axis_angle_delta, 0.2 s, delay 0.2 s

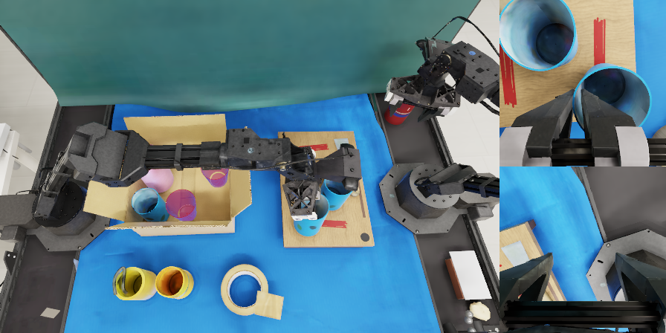R 163 -410 183, 9 -3 -100, -34 -94 -1, 59. L -37 -150 169, -4 -42 -91, -99 12 -1, 4. Camera -283 -5 817, 45 -1 -89, -4 -100 -1

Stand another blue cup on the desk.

right position: 0.0 0.0 0.0; gripper: 6.0
left position: 0.0 0.0 0.2; rotation: -0.98 0.05 0.21 0.2; gripper: 2.2
